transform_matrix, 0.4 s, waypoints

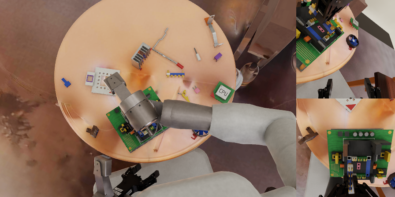R 304 7 143, 4 5 -100, 26 -97 -4, 10. L 165 21 112, 36 -79 -50, -50 -61 61, 68. Camera 113 32 1304, 22 -7 -97, -30 -95 0
right matrix: 0.966 0.257 0.036 0.304 0.255 -0.965 0.054 0.007 0.049 -0.043 -0.998 0.143; gripper: 0.010
left matrix: 0.789 -0.501 0.355 0.165 -0.033 -0.612 -0.790 0.021 0.613 0.612 -0.499 0.112; gripper: 0.068

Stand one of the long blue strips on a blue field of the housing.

right matrix: 0.965 0.262 0.002 0.301 0.262 -0.965 0.007 0.008 0.004 -0.006 -1.000 0.115; gripper: 0.000
left matrix: 0.790 -0.502 0.354 0.165 -0.035 -0.612 -0.790 0.021 0.613 0.611 -0.501 0.112; gripper: 0.069
